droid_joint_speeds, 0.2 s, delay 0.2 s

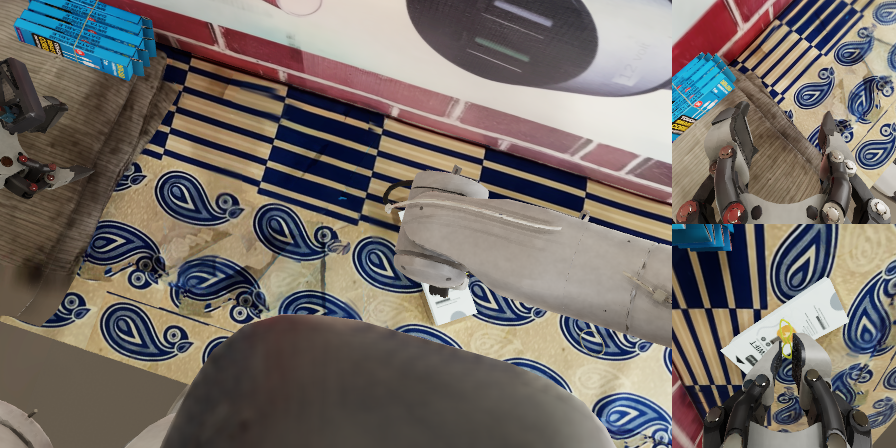R joints 7 -73 -31 -99 168 6 -72, 322 -87 65, 1 -20 -98, -100 -5 0, 9. L joints 144 -30 -135 -112 36 -47 -20, 309 389 193, 51 -54 -66, -73 -68 0, 64. Camera 183 25 1013, 16 5 -99, 30 -95 0

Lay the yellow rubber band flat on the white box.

[-0.07, 0.06, 0.09, -0.02, -0.07, 0.02, -0.08, 0.99, 0.00, 0.00, 0.00, 0.00, 0.00, 0.00, 0.00, 0.45]
